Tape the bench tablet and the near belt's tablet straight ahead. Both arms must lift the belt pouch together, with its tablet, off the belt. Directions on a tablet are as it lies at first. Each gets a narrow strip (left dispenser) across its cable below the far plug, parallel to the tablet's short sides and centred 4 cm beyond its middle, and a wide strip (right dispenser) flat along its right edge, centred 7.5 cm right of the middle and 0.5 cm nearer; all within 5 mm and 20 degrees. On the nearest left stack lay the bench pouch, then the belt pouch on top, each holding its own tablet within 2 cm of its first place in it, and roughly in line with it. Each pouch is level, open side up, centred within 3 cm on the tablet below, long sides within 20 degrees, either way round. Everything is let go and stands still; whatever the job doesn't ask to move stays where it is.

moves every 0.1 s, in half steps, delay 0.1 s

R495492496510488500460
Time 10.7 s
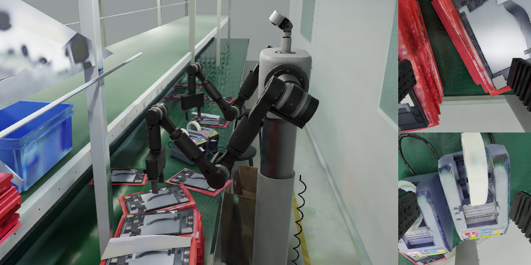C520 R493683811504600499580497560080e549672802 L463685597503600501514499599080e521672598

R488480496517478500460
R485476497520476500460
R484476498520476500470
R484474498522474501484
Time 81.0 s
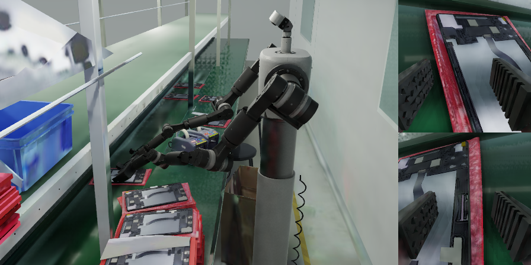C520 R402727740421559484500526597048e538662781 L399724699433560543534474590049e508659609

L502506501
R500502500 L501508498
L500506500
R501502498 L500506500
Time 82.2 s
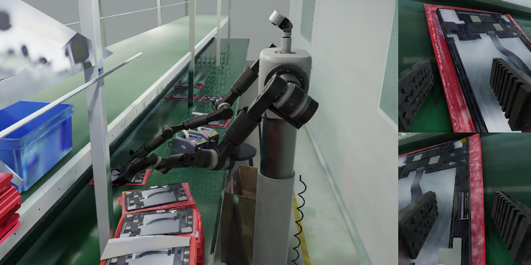C520 R402729739421559484500526596048e538661780 L399728699431558544533472590049e510660612

hold
hold
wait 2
R500502500499500502500 L498502499500502503500
R498504499 L500502497
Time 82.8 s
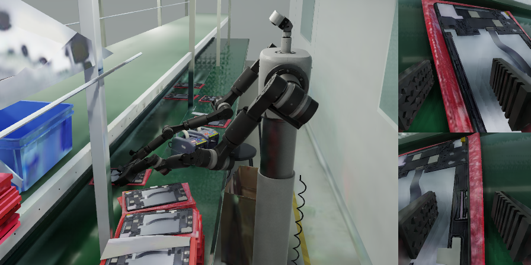C520 R402729739421559484500527596048e538661780 L399728699431558544534472590049e510660612

R500506500 L501506498
R500504500 L500504500
L501504498
R500504500 L500504503
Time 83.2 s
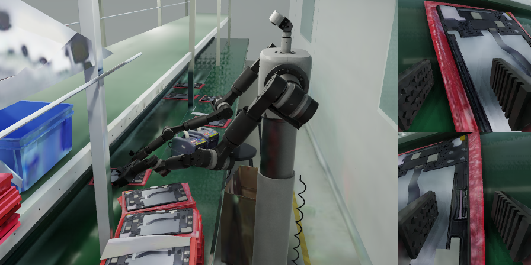C520 R402730739421559484500527596048e537661780 L398729698431557544535473590049e510660612

L500504503
R500504500 L500504500
R500504500 L500504500
R500500500 L500500500
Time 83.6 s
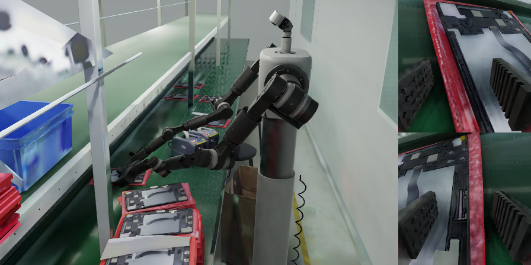C520 R402730739420558484500527596048e537661780 L398730699431557544535473590049e510660612

L500500500
hold
hold
hold
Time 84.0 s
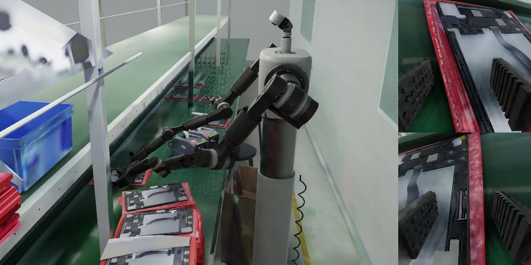C520 R402730739420558484500527596048e537660780 L398730699431557544535473590049e511660613

L502502501
L500504503
L500502503
hold
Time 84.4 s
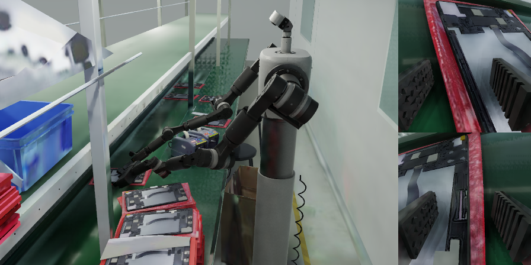C520 R402730739420558484500527596048e537660780 L398730699431557544535473590049e511660613

L502502501
hold
hold
L500502500e490492497
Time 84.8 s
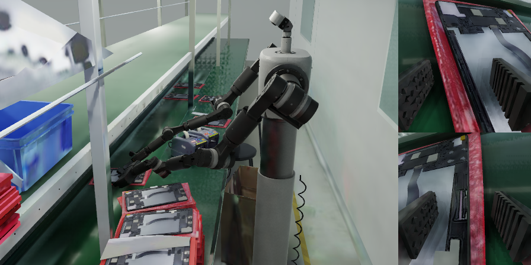C520 R402730739420558484500527596048e537660780 L398730699431557544535473590049e511660613

Le490490497
L500500500500500500500
hold
hold
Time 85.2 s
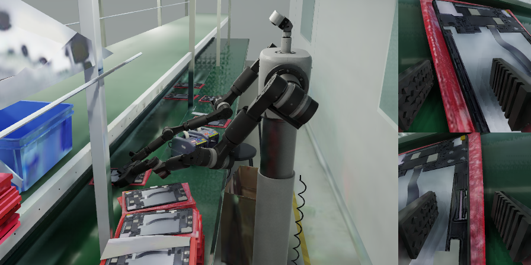C520 R402730739420558484500527596048e537660780 L399730700431557545535472589049e510659613

hold
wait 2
R500498500 L500498500
R500498497 L500498503
R499500494 L499498504
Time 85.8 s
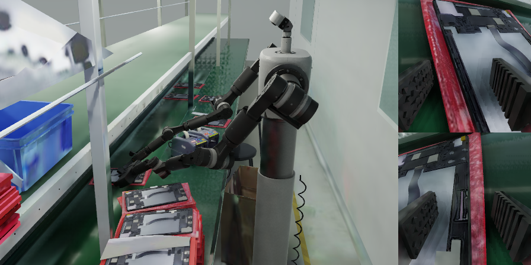C520 R402730739420558484500527596048e537660780 L399730700431557545535472589049e510659613

R499500494 L499498504
R501500496 L499500504
R501500496 L501500506
R499500494 L501500506
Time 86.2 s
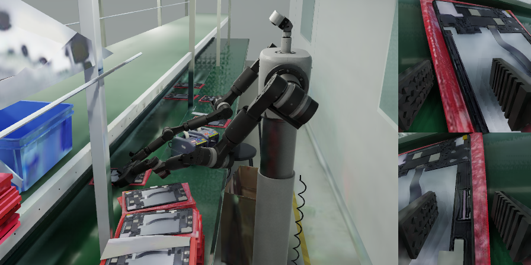C520 R402730738420558484500527596048e537660779 L399730700431557544535472590049e510659614

R499498494 L501500506
R501500496 L500500507
R500500493 L500498507
R500500493 L501498506e493492500
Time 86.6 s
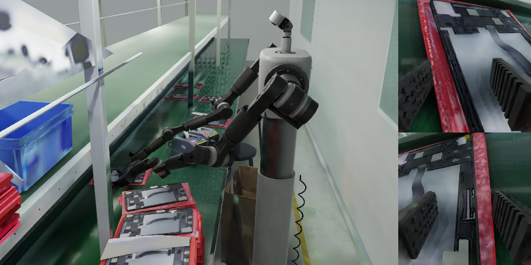C520 R402730737420558484500527596048e537660779 L398730701431557544535472590049e510658615

R499498494
hold
hold
hold
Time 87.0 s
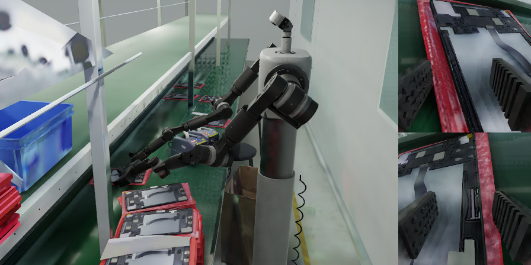C520 R402730737420558484500526596048e537660778 L399730701431557544534472590049e509657615

hold
R501500498 L500500503
R501500496 L499500504
R499500494 L499500504
